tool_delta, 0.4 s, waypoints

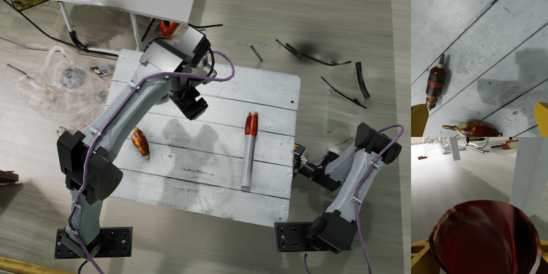R 313 1098 238, -78 22 58, 61 5 79, 65. L -50 729 317, 6 99 13, 64 7 -77, 92. Camera 874, 1 96 27, 100 -1 0

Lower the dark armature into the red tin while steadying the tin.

R539501474497494499459 L481441527498489531501
